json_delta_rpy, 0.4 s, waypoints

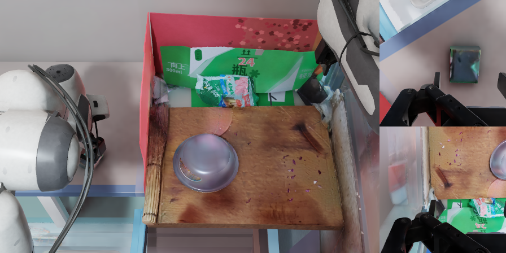R 492 -347 495, 8 0 -100, -3 100 0, 87. L 524 268 77, 0 1 -100, 47 88 0, 74. Camera -130 -59 1227, 54 3 -84, 5 -100 0

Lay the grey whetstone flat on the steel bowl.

{"right": {"position": {"x": -0.5, "y": -0.2, "z": 0.4}, "rotation": {"roll": -0.2, "pitch": -0.3, "yaw": 0.0}}, "left": {"position": {"x": 10.6, "y": 1.7, "z": -41.7}, "rotation": {"roll": -1.6, "pitch": -0.3, "yaw": 0.8}}}
